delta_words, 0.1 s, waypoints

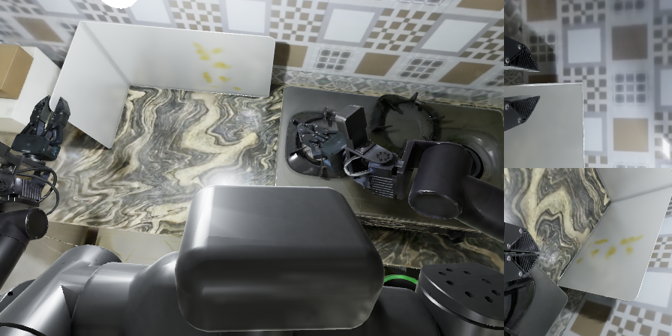R 132 645 288, -48 60 63, 80 0 61, 0. L -535 651 374, 14 5 99, 99 2 -14, 30. Camera 959, 0 96 28, 100 0 0

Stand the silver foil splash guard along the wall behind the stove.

R right 0 tipaway 0 L up 4 away 11 tipnear 7 close 1
